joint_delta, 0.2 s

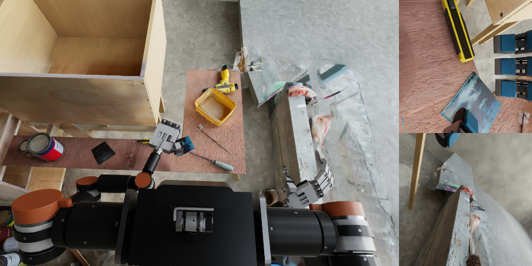R joints 87 -86 30 68 -98 -129 -29, 287 -477 64, 80 1 -60, -1 100 1, 142, tips -102 -34 149, -164 -200 127, -135 -219 125, -105 -237 123. L joints 51 88 0 -91 46 72 -82, 411 111 56, 5 7 -100, 98 21 6, 42, tips -102 64 137, -102 120 137, -74 134 135, -45 143 128. Camera -39 -4 1111, 44 0 -90, 3 -100 2

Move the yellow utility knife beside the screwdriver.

L552432449423527580558501t500500500i500500500m500500500r500500500
